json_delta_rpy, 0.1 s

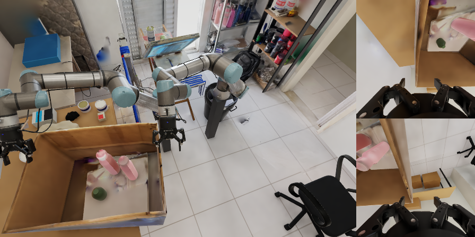R -586 379 461, -69 17 -70, -25 -97 1, 87. L -427 1023 473, -68 15 -72, -21 -98 -1, 87. Camera -933 462 1247, 53 -19 -82, -33 -94 0

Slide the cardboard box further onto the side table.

{"right": {"position": {"x": 2.9, "y": -35.1, "z": 5.5}, "rotation": {"roll": -0.5, "pitch": -1.6, "yaw": 0.5}, "grip": 1.00}}
